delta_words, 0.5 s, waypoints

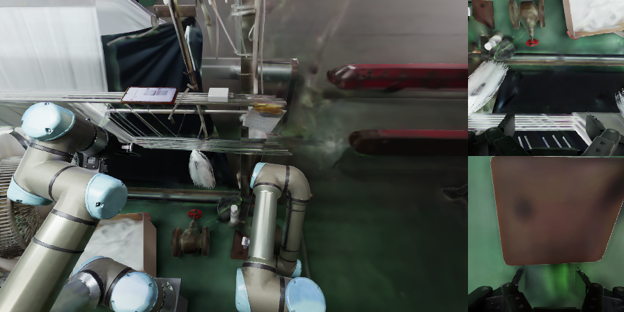R 99 1326 374, -3 100 7, 22 -7 97, 65. L -365 543 462, 0 88 48, -100 -3 4, 88. Camera 1341, -2 77 63, 100 2 0

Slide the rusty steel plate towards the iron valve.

R left 2 down 3 away 5 ccw 2 tipleft 1 open 1
